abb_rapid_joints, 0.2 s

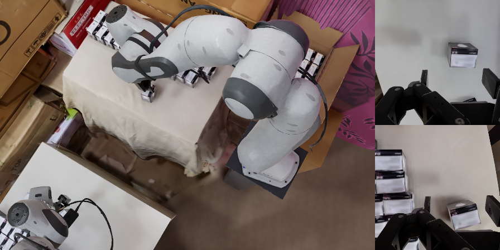R joints -22 8 19 -132 1 118 0, 424 -320 135, -36 9 -93, 7 100 6, 72. L joints 1 38 -5 -127 7 163 -2, 518 253 -69, -2 -1 -100, 12 99 -1, 72. Camera 124 -16 1362, 11 -18 -98, -86 -51 0
T_ROB_R: MoveAbsJ [-22.4,8.0,19.0,-131.5,1.1,117.8,0.2], vmax, fine, tool0;
T_ROB_R: g_MoveTo 71.9;
T_ROB_L: MoveAbsJ [0.9,37.8,-4.9,-127.1,7.4,163.1,-2.5], vmax, fine, tool0;
T_ROB_L: g_MoveTo 72.3;

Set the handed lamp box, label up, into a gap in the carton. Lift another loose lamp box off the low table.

T_ROB_R: MoveAbsJ [-21.7,10.6,19.6,-128.6,-1.2,117.3,-1.5], vmax, fine, tool0;
T_ROB_R: g_MoveTo 72.4;
T_ROB_L: MoveAbsJ [2.4,39.3,-5.2,-126.2,7.5,164.1,-0.3], vmax, fine, tool0;
T_ROB_L: g_MoveTo 71.8;
